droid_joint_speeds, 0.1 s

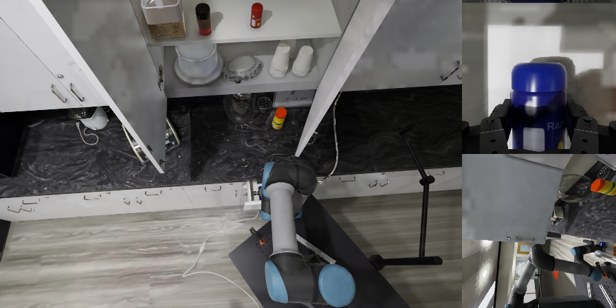R joints -221 18 81 -203 -89 -7, 460 -217 -125, 18 -13 -97, -57 -82 0, 43. Camera 242 220 1552, 31 -25 -92, -62 -78 0

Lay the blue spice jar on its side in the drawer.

[0.00, 0.00, 0.00, 0.00, 0.00, 0.00, 0.23]
